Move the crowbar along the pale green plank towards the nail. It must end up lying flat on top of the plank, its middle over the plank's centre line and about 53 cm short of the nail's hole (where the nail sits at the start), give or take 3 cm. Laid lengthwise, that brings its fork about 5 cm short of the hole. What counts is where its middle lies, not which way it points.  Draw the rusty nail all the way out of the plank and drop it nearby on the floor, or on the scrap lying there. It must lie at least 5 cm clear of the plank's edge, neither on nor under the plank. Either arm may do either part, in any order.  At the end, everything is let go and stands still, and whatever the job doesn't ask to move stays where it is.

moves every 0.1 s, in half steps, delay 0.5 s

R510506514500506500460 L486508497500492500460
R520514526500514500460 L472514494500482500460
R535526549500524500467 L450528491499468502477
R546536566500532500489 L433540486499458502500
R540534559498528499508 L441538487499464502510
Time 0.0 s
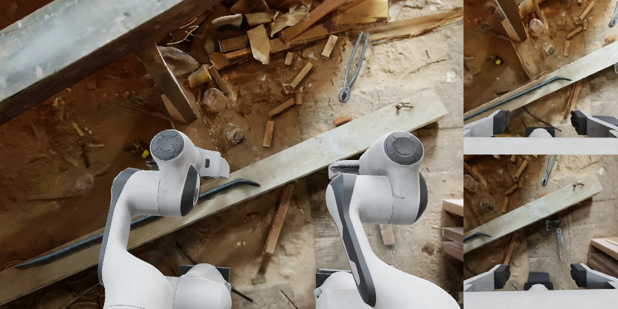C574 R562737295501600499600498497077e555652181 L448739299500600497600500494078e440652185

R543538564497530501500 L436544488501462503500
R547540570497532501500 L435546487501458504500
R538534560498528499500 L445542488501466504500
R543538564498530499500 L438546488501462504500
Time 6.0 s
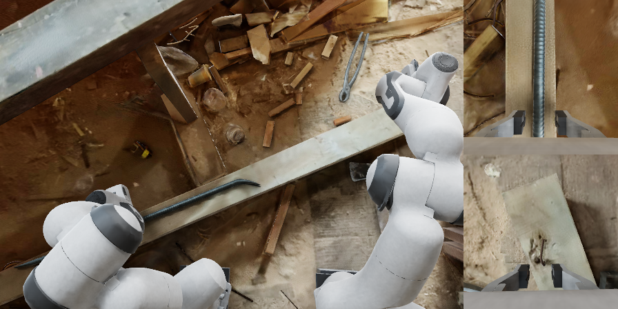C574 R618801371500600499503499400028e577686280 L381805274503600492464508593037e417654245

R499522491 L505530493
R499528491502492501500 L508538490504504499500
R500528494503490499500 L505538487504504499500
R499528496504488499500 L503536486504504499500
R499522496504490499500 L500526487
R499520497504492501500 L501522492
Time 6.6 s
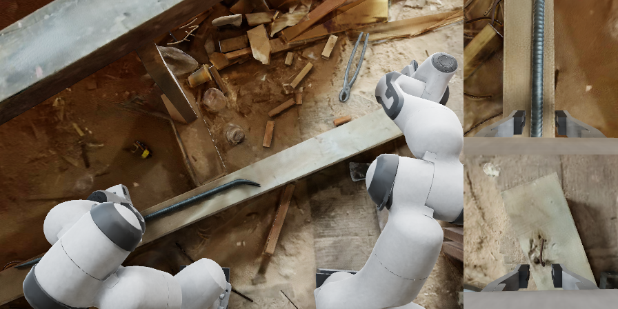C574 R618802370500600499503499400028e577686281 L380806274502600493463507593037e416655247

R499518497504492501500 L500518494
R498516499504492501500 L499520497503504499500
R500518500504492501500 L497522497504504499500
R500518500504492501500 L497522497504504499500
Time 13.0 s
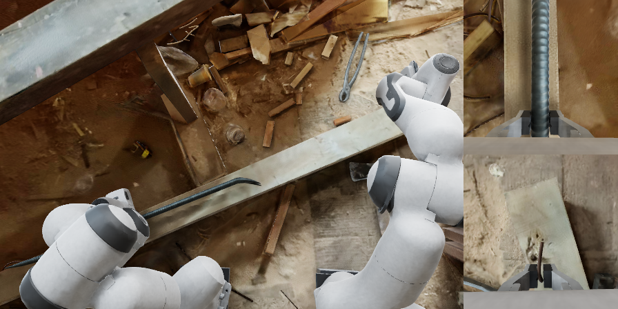C574 R618799369500600499509499400006e576683279 L382807272501600497464503593021e414655245

L497508501
L497506503
L494504504
L494502506
L494500504
hold
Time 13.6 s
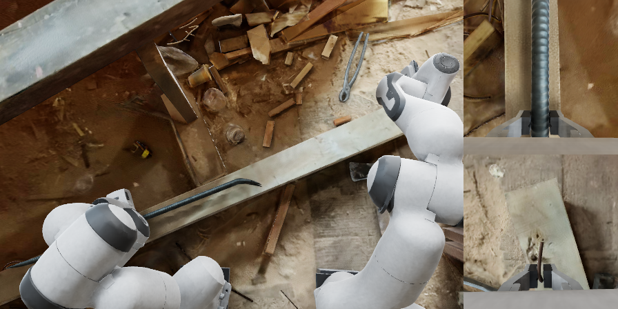C574 R618798369501600499509499400006e576683279 L382807272502600497465504593021e414655246

hold
hold
hold
hold
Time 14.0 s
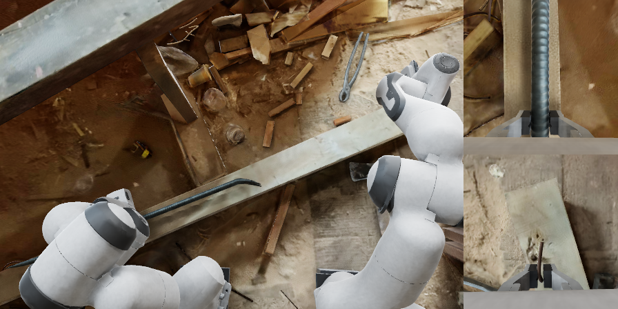C574 R618798369501600499509499400006e576683279 L382808272502600496465504593021e414656246

R505500491 L526498505501500498490
R511500483 L550496514501498496490
R517500470 L577496522
R521500461 L598494529503498497490
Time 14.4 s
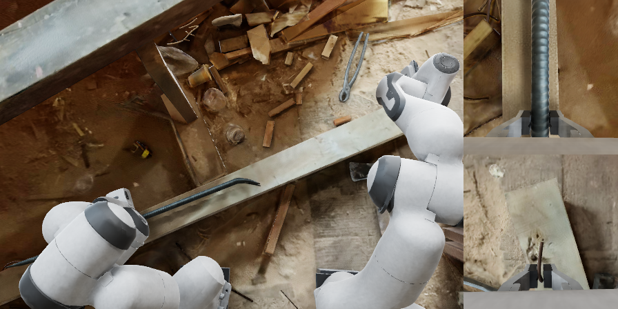C574 R618798369501600499509499400006e576683279 L381808272501600497465503594021e414656247

R523496455 L609490533
R521492452 L611486534504496499490
R521490452504494499494 L610484531504494501490
R520490452504494499494 L606480530506494502490
R520492450504494499494 L604478529504492501490
R520492450504494499494 L604478529504494501490
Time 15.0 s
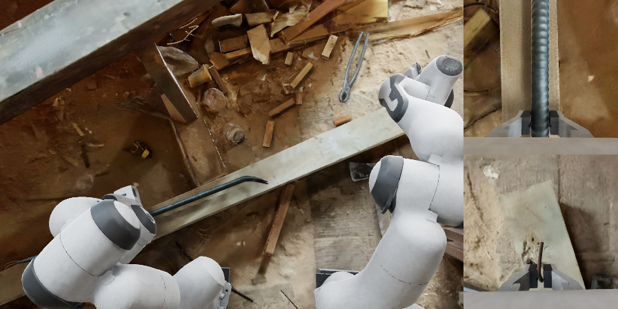C574 R621799366500600498507498400006e577683278 L390809275503600497466504594021e415656249

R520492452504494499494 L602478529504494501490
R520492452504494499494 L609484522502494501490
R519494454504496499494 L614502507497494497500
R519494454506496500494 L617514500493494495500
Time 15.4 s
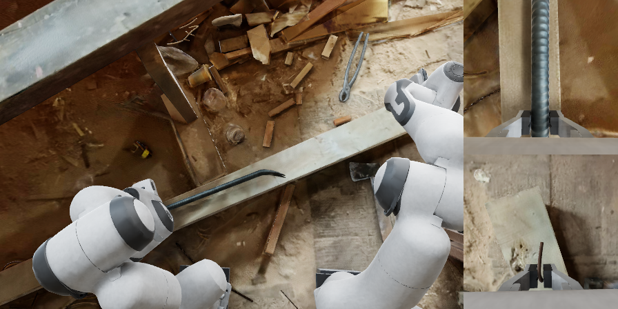C574 R624799361500600498507498400006e579681276 L404809281503600498466503594021e421656252

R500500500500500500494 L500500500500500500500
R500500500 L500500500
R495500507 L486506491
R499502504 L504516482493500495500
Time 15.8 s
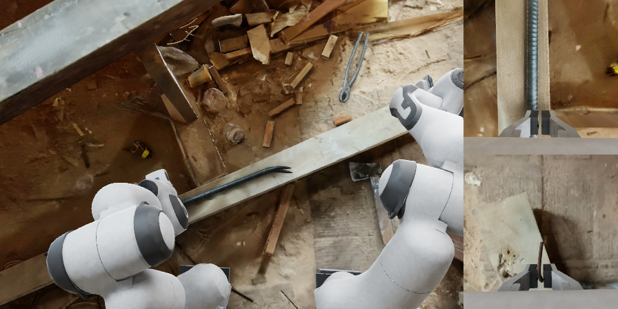C574 R628799355500600497507497400006e580678274 L417803290500600505465496594002e430653250

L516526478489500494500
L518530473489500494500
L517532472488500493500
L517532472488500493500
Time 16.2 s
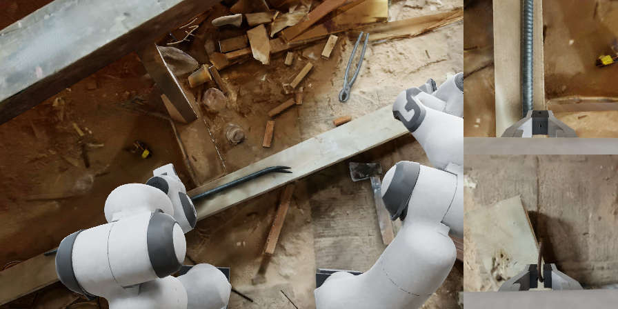C574 R629799352499600497507497400006e581677273 L421800294498600509465490593000e435651248

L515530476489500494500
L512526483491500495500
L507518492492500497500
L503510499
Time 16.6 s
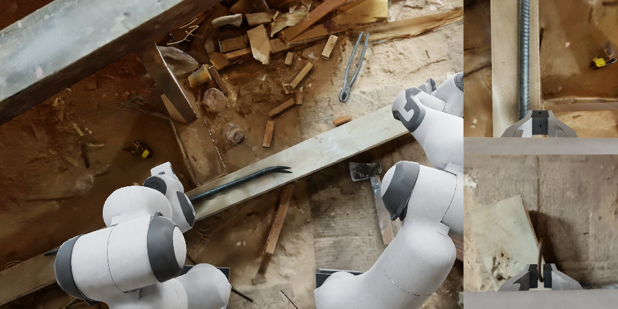C574 R629799353500600497507497400006e580677273 L420799295497599511465489593000e435651247

L501502504
L501498509
L499498508
L500498506
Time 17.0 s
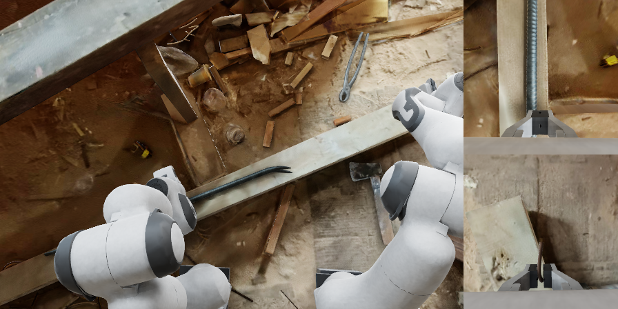C574 R629799353500600497507497400006e580677273 L422802291499600507465493593000e434652248

hold
hold
hold
hold
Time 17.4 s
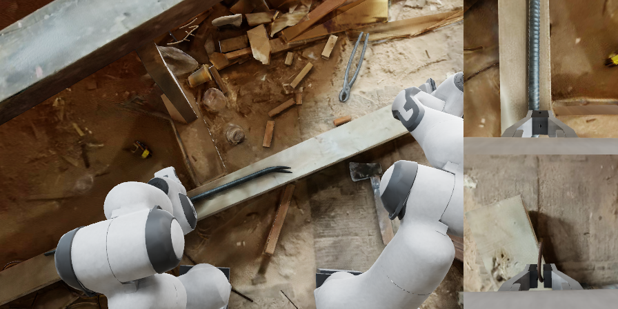C574 R629799353500600497507497400006e580678273 L422803291500600505465495594000e434652250

R511500476 L492500493
R523500455 L485502488
R534502429 L475506482496500499500
R540504412 L466510477
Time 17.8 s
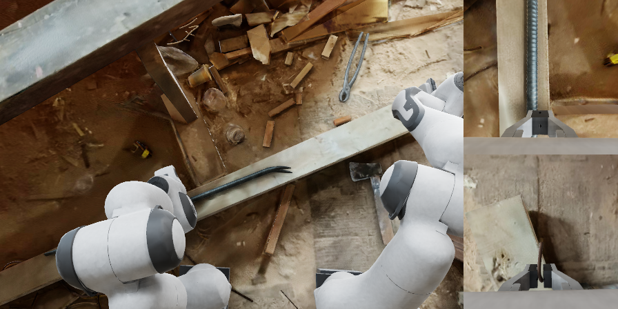C574 R629799353500600497507497400006e580678273 L422803292500600505465495594000e434652250

R542500402 L463512474494502498500
R537508403 L461514473494504498500
R531518407 L460516475494504500500
R526526411 L461518478494506500500
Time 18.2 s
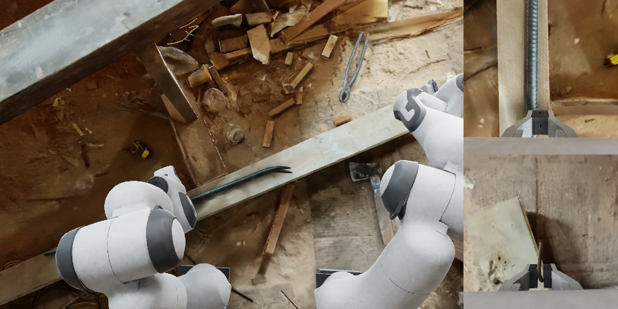C574 R631800351500600496507496400006e581678273 L422803292500600505464495593000e434652250

R518544428 L464522481496506499500
R510552444 L473522486496506499500
R503556463 L477522487496506499500
R500554477 L478520490498506499500
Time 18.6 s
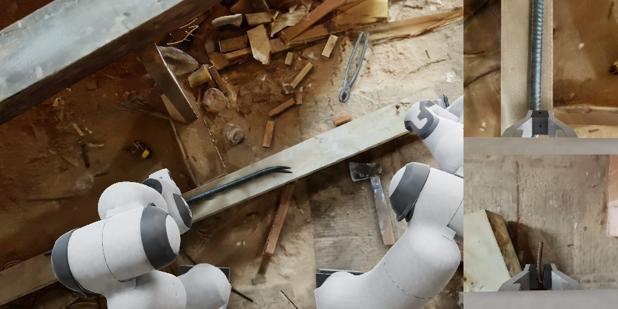C574 R639803338499600495507495400006e584676270 L418804288500600502462498593000e432653250

R498544487 L479516493500506500500
R498538493 L481514495500506500500
R497530497506500500494 L482514496502506501500
R497526501506500500494 L482512496502506501500
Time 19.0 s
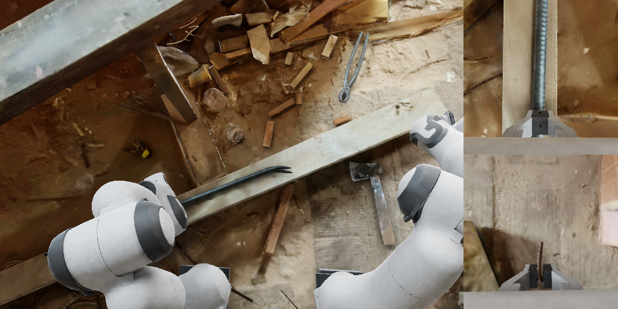C574 R644809327499600495507495400006e588677269 L413806285501600500462501593000e429654252

R499524504507500498494 L484512496504506501500
R500522506505500498494 L484510498504506501500
R500522506 L485510499504506501500
R500524506 L487510500504506501500
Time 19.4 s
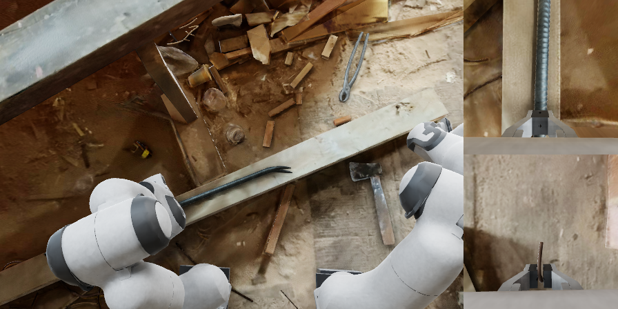C574 R644816324499600495507495400006e590680271 L412808284501600498462503593000e427655254

R500520506 L489508500504506501500
R499514508506500500494 L489506500506506502500
R499508508506500500494 L491504501506506502500
R499504508506498500494 L491504501506506502500
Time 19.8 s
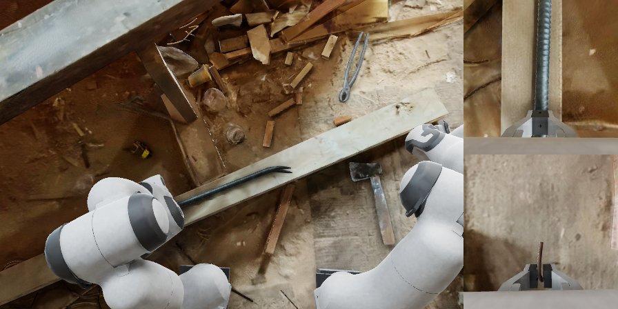C574 R644819324499600495507495400006e591682272 L411809284502600497462503593000e426656255

R500502506506498500494 L493504502506506502500
R498502506506500500494 L496502501504506501500
R499502504
hold
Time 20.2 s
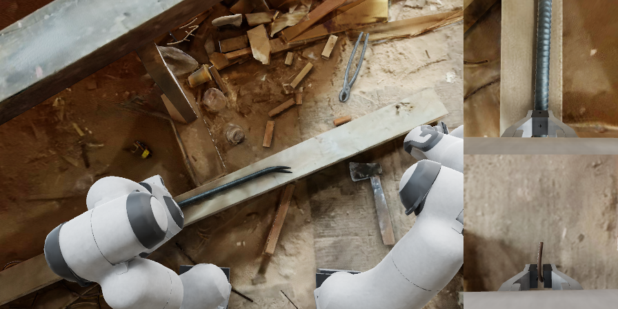C574 R644822324499600494507494400006e591684273 L410810283502600497462504592000e425657256

hold
hold
hold
hold
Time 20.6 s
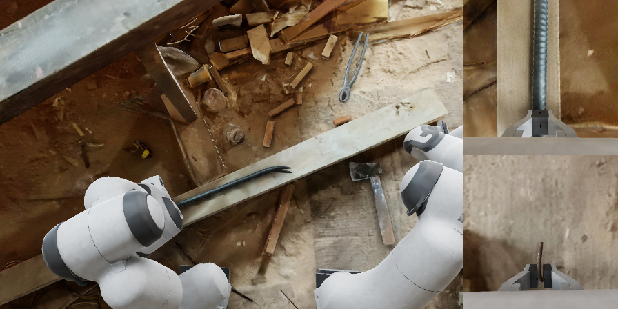C574 R644822324499600496507496400006e592684272 L409811284501600499464502593000e423657256

hold
hold
hold
hold
